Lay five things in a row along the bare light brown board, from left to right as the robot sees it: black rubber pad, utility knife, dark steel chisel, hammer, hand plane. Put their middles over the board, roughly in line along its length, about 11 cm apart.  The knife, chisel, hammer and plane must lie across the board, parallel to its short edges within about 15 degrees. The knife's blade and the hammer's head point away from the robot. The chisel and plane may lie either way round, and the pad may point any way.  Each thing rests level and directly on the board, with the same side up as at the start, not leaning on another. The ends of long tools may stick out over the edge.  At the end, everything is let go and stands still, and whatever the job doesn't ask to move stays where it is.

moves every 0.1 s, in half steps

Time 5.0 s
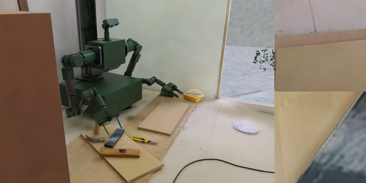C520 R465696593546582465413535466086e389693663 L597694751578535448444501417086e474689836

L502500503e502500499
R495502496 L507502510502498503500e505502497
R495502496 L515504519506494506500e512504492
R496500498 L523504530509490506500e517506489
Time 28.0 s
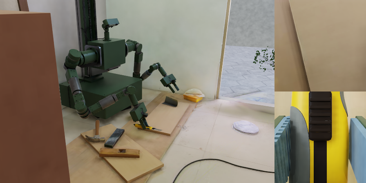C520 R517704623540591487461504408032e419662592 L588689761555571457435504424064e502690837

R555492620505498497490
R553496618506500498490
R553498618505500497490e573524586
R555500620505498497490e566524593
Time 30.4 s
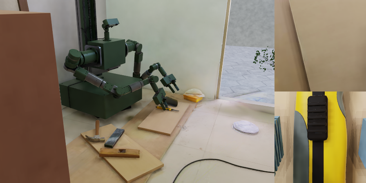C520 R561712719546589500461521410046e463659667 L588689761555571457435504424064e502690837

hold
hold
R496480501
R493460500
R478438488499496498500
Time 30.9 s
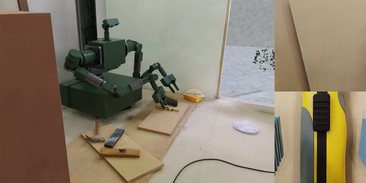C520 R559706720546589500462521410046e463659664 L588689761555571457435504424064e502690837

R465420477499492498500e497506471
R447448444496478501500e478526435
R429482413494466502500
R423500397492462503508
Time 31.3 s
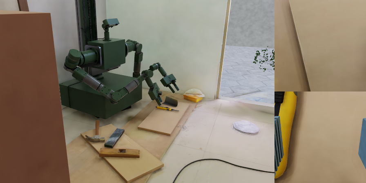C520 R546696706546589506481517403048e458664648 L588689761555571457435504424064e502690837

R424504395492462503508
R423504397494462502506
R423504397494462502500
R423502397492462503505
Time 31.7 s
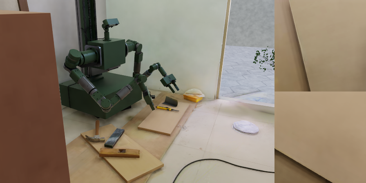C520 R529697685541590515512512401058e445668623 L588689761555571457435504424064e502690837

R423502397492462503500
R423502397492462503505
R422502396492462503500
R421502397494462502505
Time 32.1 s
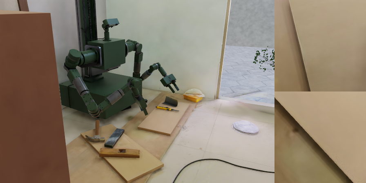C520 R512697664533592522542507409066e429665602 L588689761555571457435504424064e502690837

R423502397494462502500e411482422
R422502396492464503505e412478431
R423500400492464503500
R422502398492462503500
